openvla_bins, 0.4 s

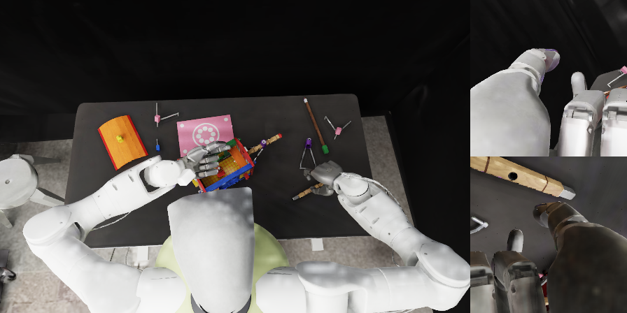R 281 99 1189, -17 33 93, 25 93 -28, 24, tips -41 -76 199, -37 -106 197, -20 -74 103, 1 -77 96, 20 -84 87. L -28 -34 1008, 89 -37 -28, 38 26 88, 24, tips -44 76 198, -42 108 198, -20 74 102, 0 76 96, 18 82 86. Camera 1217, 1 -33 -94

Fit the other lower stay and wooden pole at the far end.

132 132 132 129 137 120 70 128 128 128 128 128 128 128 128 128 128 128 128 128 128 128 128 128 128 128 128 128 71 128 128 128 128 128 128 128 128 128 128 128 128 128 128 128
